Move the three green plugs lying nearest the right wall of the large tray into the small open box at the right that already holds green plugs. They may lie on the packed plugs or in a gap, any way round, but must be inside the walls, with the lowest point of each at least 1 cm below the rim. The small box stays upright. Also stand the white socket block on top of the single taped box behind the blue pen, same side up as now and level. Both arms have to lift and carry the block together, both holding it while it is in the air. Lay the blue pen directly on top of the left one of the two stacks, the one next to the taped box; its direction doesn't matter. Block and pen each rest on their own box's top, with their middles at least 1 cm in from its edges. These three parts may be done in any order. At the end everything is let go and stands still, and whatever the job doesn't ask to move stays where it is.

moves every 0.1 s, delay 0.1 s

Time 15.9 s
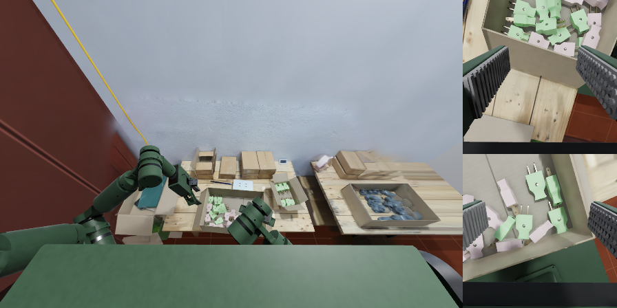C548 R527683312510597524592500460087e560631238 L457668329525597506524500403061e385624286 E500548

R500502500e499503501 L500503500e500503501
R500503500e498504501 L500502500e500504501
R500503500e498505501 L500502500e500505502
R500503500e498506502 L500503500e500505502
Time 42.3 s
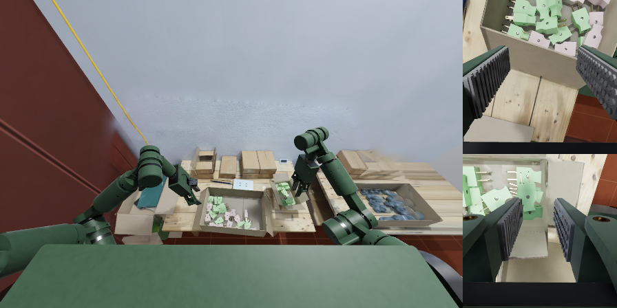C548 R581676339502599484515484402034e599622288 L460669330525597506523500403061e388625287 E500548

R444487478505504504517
R443487478505504504524
R444487479506504504517e460507477
R455489482505503503519e466504480
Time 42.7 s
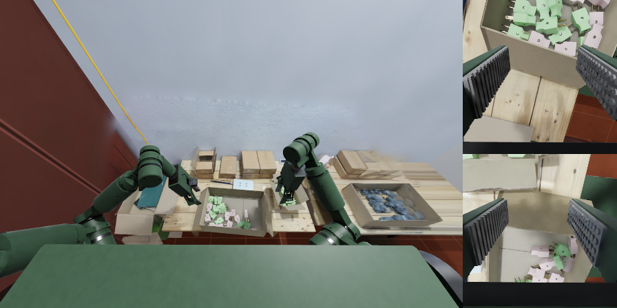C548 R557670330496600493509494401060e586626281 L460669330525597506523500403061e388625287 E500548

R460491484504502503512
R474495490502501502511
R485497493501501501507
R493498497
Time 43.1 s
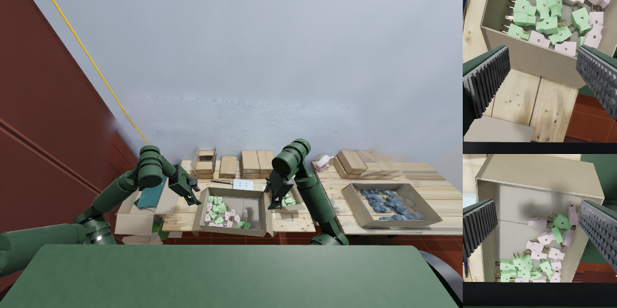C548 R543666324492600498506499400075e575627275 L460669330525597506523500403061e388625287 E500548

hold
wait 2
B505499500
B510497500
B514496500
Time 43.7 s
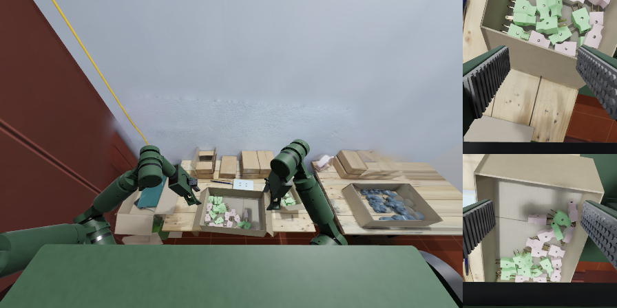C548 R542666324492600499505499400077e574627274 L460669330525597506523500403061e388625288 E500548

B517494500
B518494500
B518493500
B518493500
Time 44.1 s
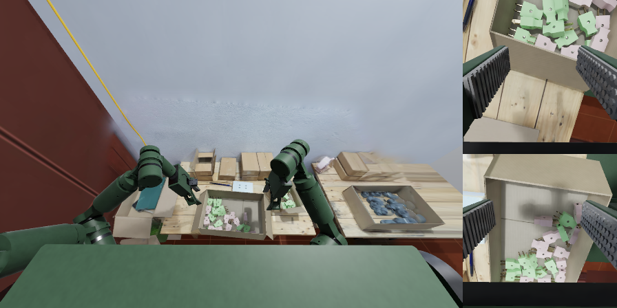C548 R543666324492600499505499400077e575627274 L461669330525597506523500403061e389625288 E500548

B518493500
B518493500
B518494500
B518494500
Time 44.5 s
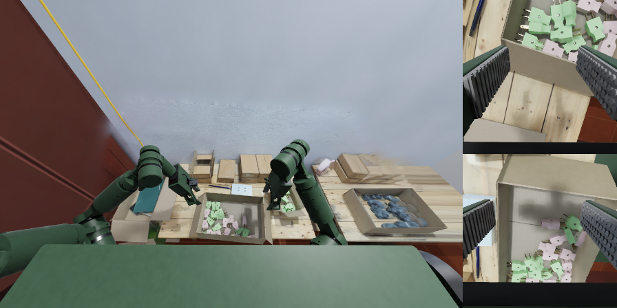C548 R540662321492600499505499400077e573623271 L459665327525597506523500403061e386621284 E500548

B518494500
B518493500
B518493500
B518493500
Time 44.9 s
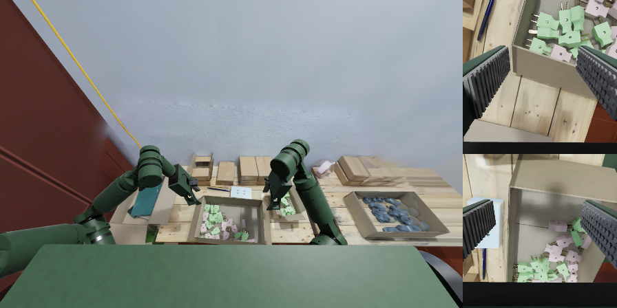C548 R543663324492600499505499400077e575624275 L461666331525597506523500403061e389622289 E500548

B518493500
B518493500
B518493500
B518494500
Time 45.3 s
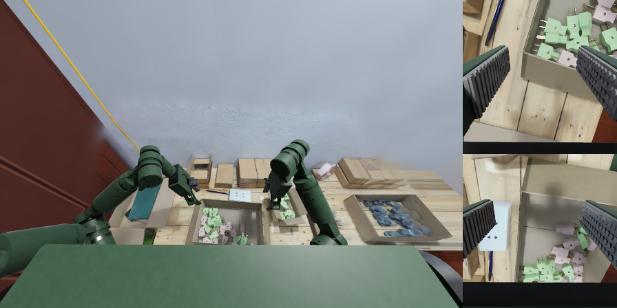C548 R542668321492600499505499400077e574629271 L460671327525597506523500403061e388627285 E500548

B518494500
B517494500
B517493500
B517493500
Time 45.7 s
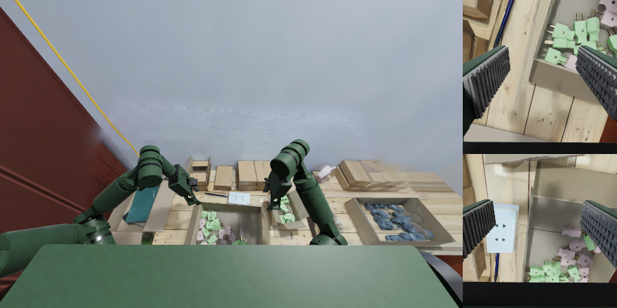C548 R540664327492600499506499400077e573625278 L458667333525597506524500403061e386623290 E500548

B518493500
B518493500
B518493500
B518493500
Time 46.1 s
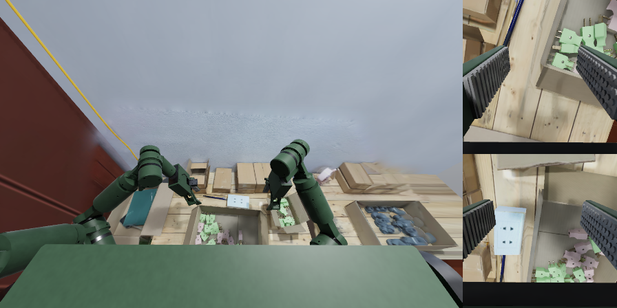C548 R541664324492600499505499400077e573625275 L460667331525597506523500403061e387623289 E500548

B518494500
B518494500
B518494500
B518493500
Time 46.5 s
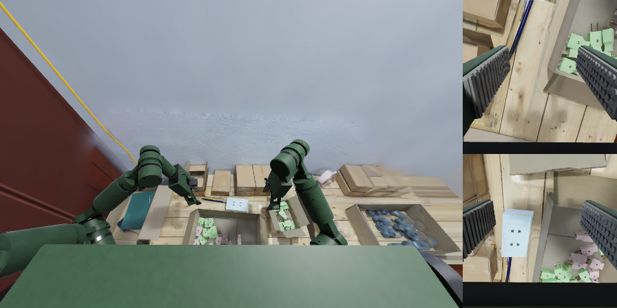C548 R542662326492600499505499400077e574623277 L460665332525597506524500403061e388621290 E500548

B518493500
B518493500
B518493500
B518493500
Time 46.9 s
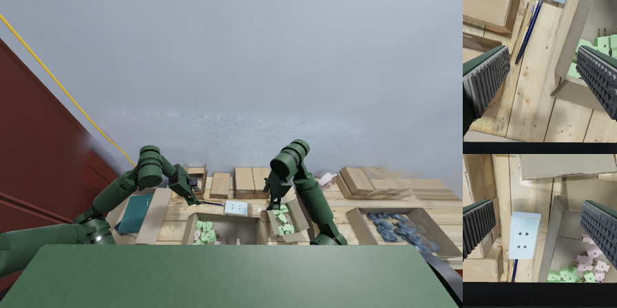C548 R541667324492600499505499400077e574628274 L460670330525597506523500403061e387626288 E500548

B513495500
B508497500
hold
hold
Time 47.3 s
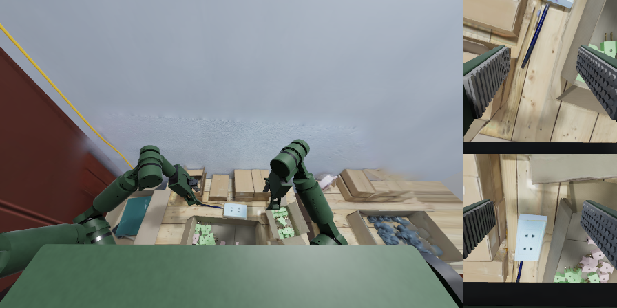C548 R543665321492600499505499400077e576626272 L462668328525597506523500403061e389624285 E500548

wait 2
L502505501500503500492
L505510502500506501492
L510521506501512502482
L516530510501518502489
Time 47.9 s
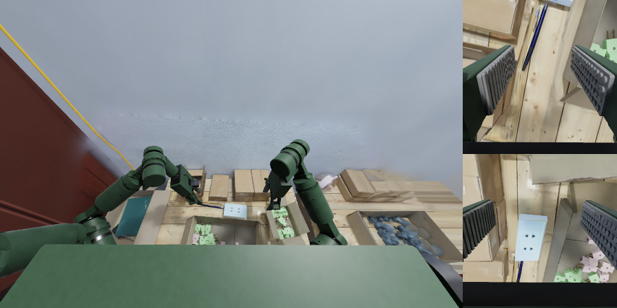C548 R543665321492600499505499400077e576626272 L464672328525597504515501401050e390624286 E500548

L518540511500520503479
L520547511500522503488e524500503
L515544506500513501491e523507494
L512539500500504500500
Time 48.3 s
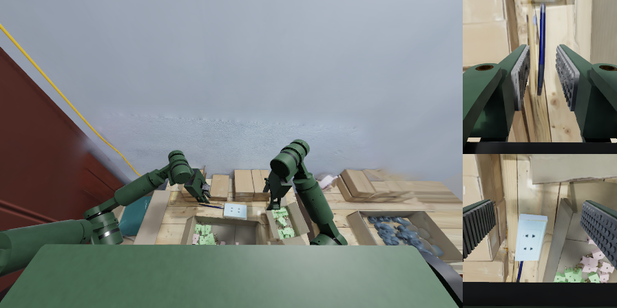C548 R543665321492600499505499400077e576626272 L472690333522598498486502401024e396622288 E500548

L506527498
L503515498
L502507500e508506493
L500502500e507505494
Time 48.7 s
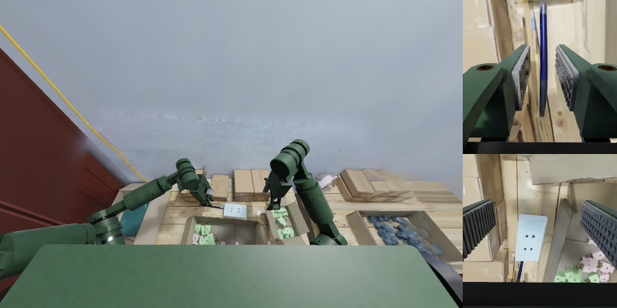C548 R543665321492600499505499400077e576626272 L474699333522598498484502401024e400625286 E500548

hold
hold
hold
L501506499
L503511499
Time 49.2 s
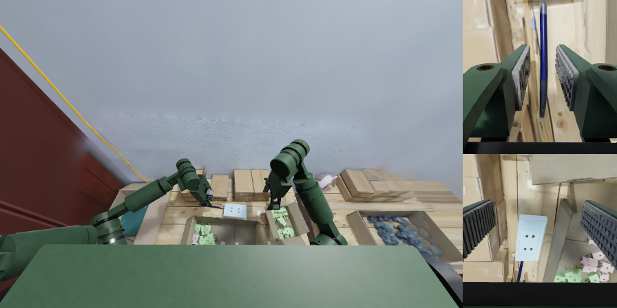C548 R543665321492600499505499400077e576626272 L474700333522598498484502401024e401626284 E500548

L505518498
L506523498
L504518498e511506491
L502511498e510506491
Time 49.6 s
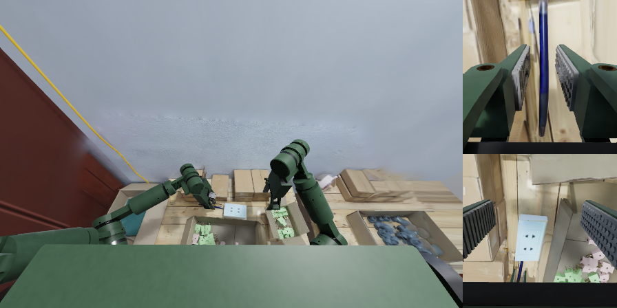C548 R543665321492600499505499400077e576626272 L476708333522598498484502401024e403627283 E500548

L502506498499500499495
L500502500499500500495
L500500500500500500495
L501500500500500500493
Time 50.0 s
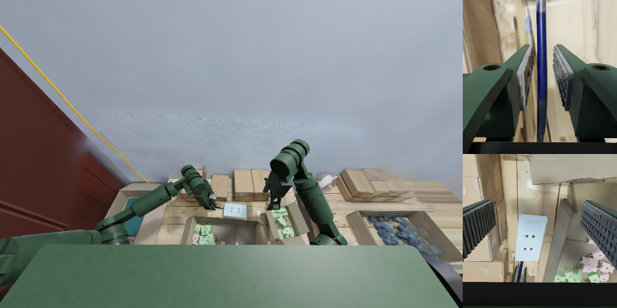C548 R543665321492600499505499400077e576626272 L477710332522597497483501401019e405628281 E500548

L500501500500499500495
L500500501500499500493
L500500499500500500495
L500500500500500500495
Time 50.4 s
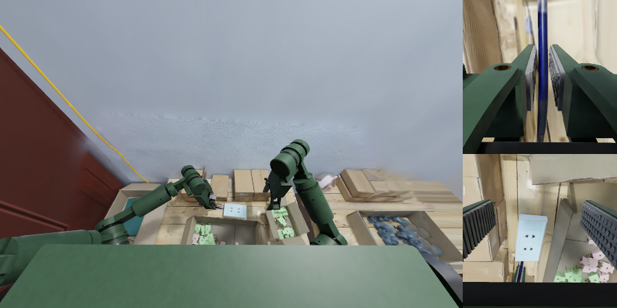C548 R543665321492600499505499400077e576626272 L477710332522597497484501401011e405628281 E500548

L499501500500500500495
L500500500500500500495
L500500500500500500495
L500500500500500500506
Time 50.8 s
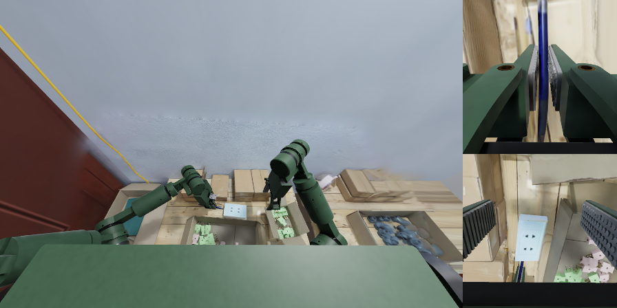C548 R543665321492600499505499400077e576626272 L477710332522597497484501401009e405628281 E500548

hold
hold
hold
L500494500
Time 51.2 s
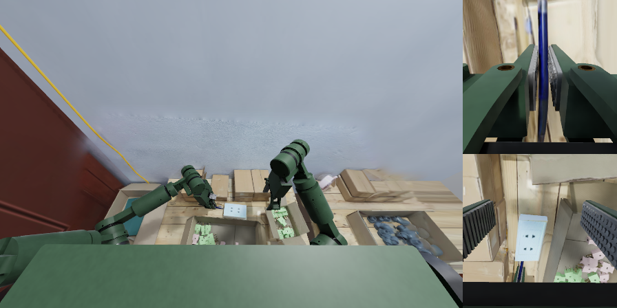C548 R543665321492600499505499400077e576626272 L477710332522597497484501401009e405628281 E500548

L500488501
L503474501500499499500
L506462499500498499500
L511449500501495499500
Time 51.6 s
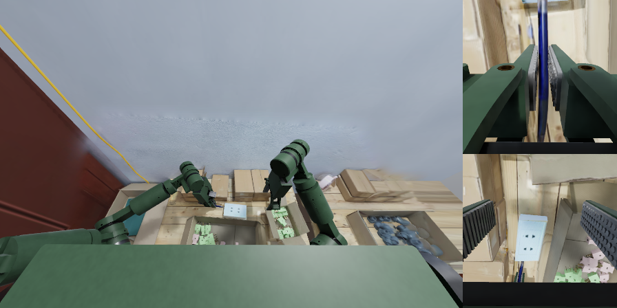C548 R543665321492600499505499400077e576626272 L477701332522597497485501401009e406627282 E500548

L515441500501491498500e517496503
L529448511502482495500e528496499
L540458522503473493500
L545473529503468492500
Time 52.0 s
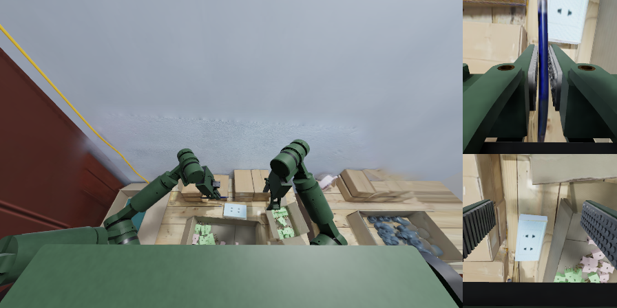C548 R543665321492600499505499400077e576626272 L487679335527596505508503400009e415625283 E500548

L550485536503465491500
L548491535502465491500
L548491536502464491500
L544497532502468492500
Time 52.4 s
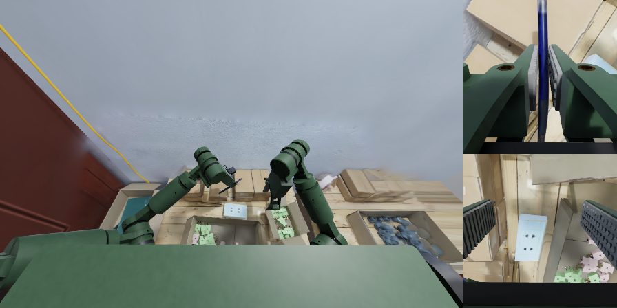C548 R543665321492600499505499400077e576626272 L508672351531591526560502420009e430621281 E500548

L538503527502473494500e525479506
L522516515501485497500e508488509
L504525505501497499500
L499522501
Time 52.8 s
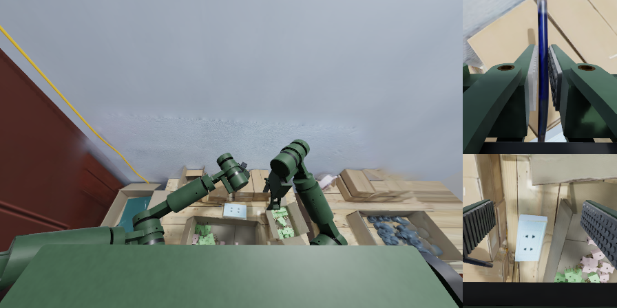C548 R543665321492600499505499400077e576626272 L521676360528588538582498443009e440615281 E500548

L499515499
L500508499500500501516
L500503499500500501516e496498507
L500500500500500500513e495498507
